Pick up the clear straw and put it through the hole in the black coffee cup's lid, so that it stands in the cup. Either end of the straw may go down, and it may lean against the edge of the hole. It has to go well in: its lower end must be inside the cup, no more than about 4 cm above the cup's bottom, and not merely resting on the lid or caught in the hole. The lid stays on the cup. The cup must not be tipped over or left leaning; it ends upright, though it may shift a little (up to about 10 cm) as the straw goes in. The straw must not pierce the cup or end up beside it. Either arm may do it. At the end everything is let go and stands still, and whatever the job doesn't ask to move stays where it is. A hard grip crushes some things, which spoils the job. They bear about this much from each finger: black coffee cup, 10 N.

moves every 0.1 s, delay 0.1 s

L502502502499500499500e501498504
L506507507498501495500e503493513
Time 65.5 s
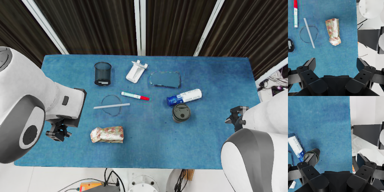C568 R568643267499600502488501401085e556559149 L446642282501600501486501401085e431559163

L511515515496502490500e506487529
L512523524495501486500e508483544
L513530531495501483500e508482556
L512535536496499481500e507484565
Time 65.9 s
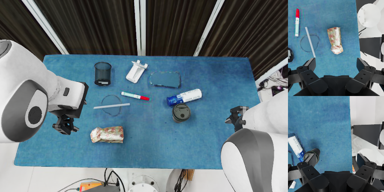C568 R568643267499600502488501401085e556559149 L450649288516599495485497401085e433555176

L507541540497497480500e504489571
L501546542499495481500e500496575
L494550542500492483500e496503575
L488553538501490485500e493509571
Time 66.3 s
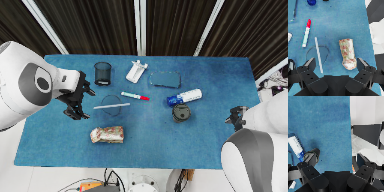C568 R568643267499600502488501401085e556559149 L452668304543590493490496401085e434551205

L482554533502490488500e491515565
L479553527503490491500e489518557
L481546519503491494500e489518545
L485535512502493496500e491515532
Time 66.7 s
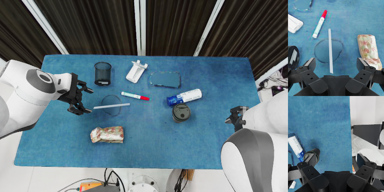C568 R568643267499600502488501401085e556559149 L444690316557582502505499400085e431557230

L492520507501496498500e495509518
L498506504e498503506
hold
hold
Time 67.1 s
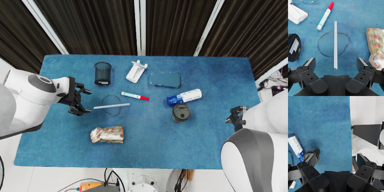C568 R568643267499600502488501401085e556559149 L441698319559581506510500401085e429560238

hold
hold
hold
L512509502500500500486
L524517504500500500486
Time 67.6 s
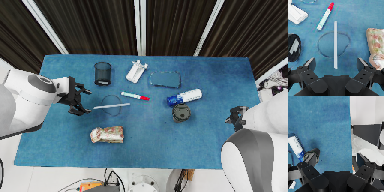C568 R568643267499600502488501401085e556559149 L442698319559581506510500401084e430561238

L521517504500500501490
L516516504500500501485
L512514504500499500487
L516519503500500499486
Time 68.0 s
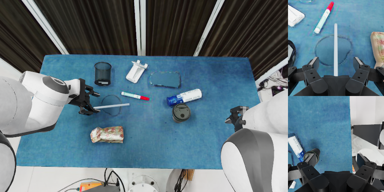C568 R568643267499600502488501401085e556559149 L449703319558581506510500401072e431562242

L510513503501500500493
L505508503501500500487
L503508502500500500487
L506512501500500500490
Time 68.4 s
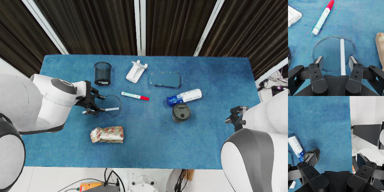C568 R568643267499600502488501401085e556559149 L454709320558581506510500401050e432565246

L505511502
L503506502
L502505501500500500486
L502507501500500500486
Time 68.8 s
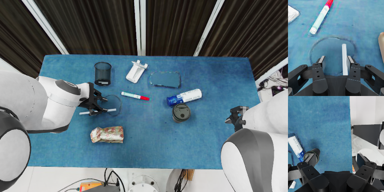C568 R568643267499600502488501401085e556559149 L456712320558581506511500401043e432567249

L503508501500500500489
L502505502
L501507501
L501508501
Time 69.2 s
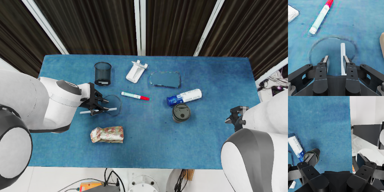C568 R568643267499600502488501401085e556559149 L456713320559581506511500401031e432568250

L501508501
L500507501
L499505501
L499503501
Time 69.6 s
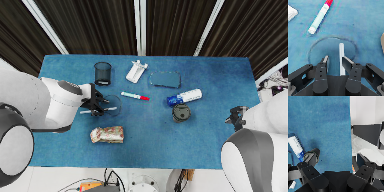C568 R568643267499600502488501401085e556559149 L457715320559581506511500401031e433569251

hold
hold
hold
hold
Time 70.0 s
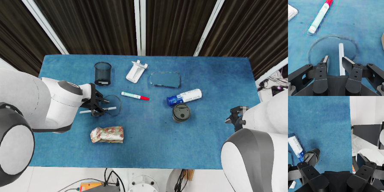C568 R568643267499600502488501401085e556559149 L457715320558581506511500401031e433569251

hold
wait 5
L492487498
L484472496
L474468492
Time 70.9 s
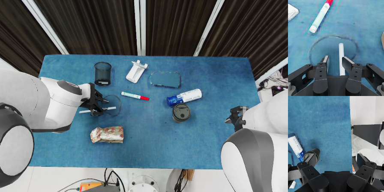C568 R568643267499600502488501401085e556559149 L455713321558581507511501401031e432568250

L471475489
L480491491
L483501492
L483505492
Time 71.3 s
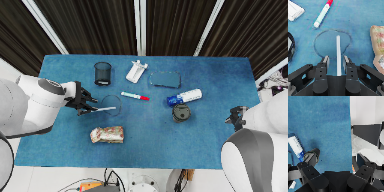C568 R568643267499600502488501401085e556559149 L444705318558581507511500401031e429563243

L478508491499499500500
L488503495
L499505499
L503509499
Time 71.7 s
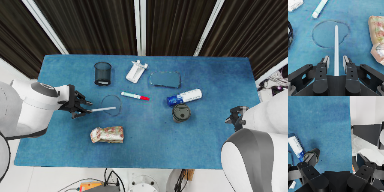C568 R568643267499600502488501401085e556559149 L438708315558581507512500401031e427564244

L500513499
L500509500
L501504501
L502503501
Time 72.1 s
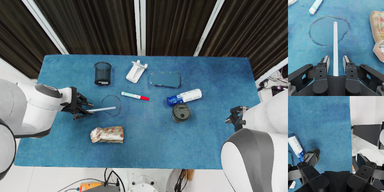C568 R568643267499600502488501401085e556559149 L438713315558581506512499401031e427566247

L502505500
L503506501
L502503501
L502501501
